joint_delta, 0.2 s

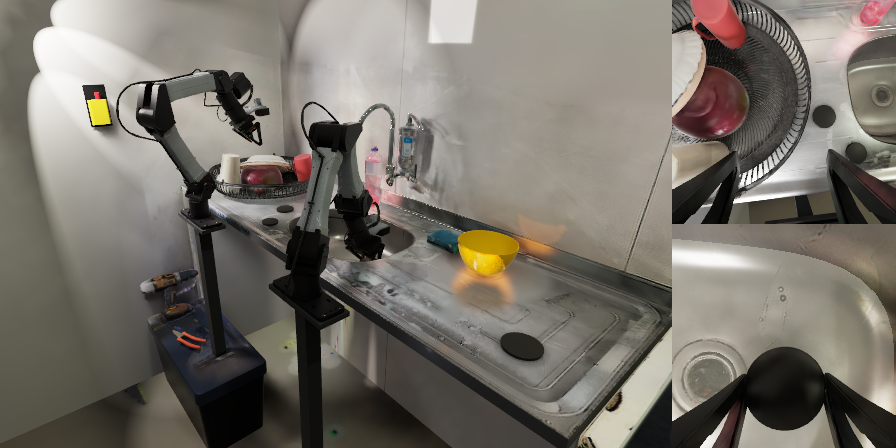R joints 30 123 54 1 11 22, 361 -137 47, 42 3 -91, 10 -99 1, 64. L joints 17 61 69 -68 11 19, 244 349 365, 51 -5 -86, -9 -100 0, 72. Camera -460 -996 664, 57 72 -39, 78 -62 0

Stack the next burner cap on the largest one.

R451387470484427332497 L500500500500500500501
